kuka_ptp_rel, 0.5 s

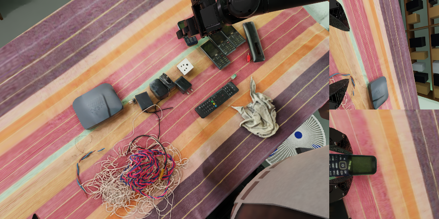R joints -70 -46 97 -84 -128 11 -52, 547 -279 34, 40 -14 -91, -33 -94 1, 44. L joints 13 16 46 -131 -18 54 -81, 371 454 219, 74 -29 -60, -38 -93 -1, 92. Camera 233 114 771, 19 -16 -97, -66 -75 0

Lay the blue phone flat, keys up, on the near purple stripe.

R: PTP_REL {A1 -2.05, A2 -3.09, A3 2.35, A4 -6.26, A5 4.51, A6 2.97, A7 2.81}
R: GRIP(32.5)
